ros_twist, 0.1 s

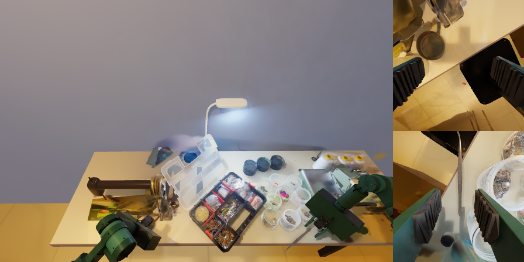R 316 -458 90, -14 22 -97, 86 51 -1, 38. L 287 189 117, 22 -13 -97, -50 -86 0, 80. Base. Camera 58 -1 899, 71 1 -71, 1 -100 -1

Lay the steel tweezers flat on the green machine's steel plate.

right_twist: {linear: {x: -0.006, y: 0.000, z: -0.039}, angular: {x: 0.00, y: 0.00, z: 0.00}}
right_gripper: {position: 0.038}
left_twist: {linear: {x: 0.000, y: 0.000, z: 0.000}, angular: {x: 0.00, y: 0.00, z: 0.00}}
left_gripper: {position: 0.080}
cmd_vel: {linear: {x: 0.000, y: 0.000}, angular: {z: 0.00}}
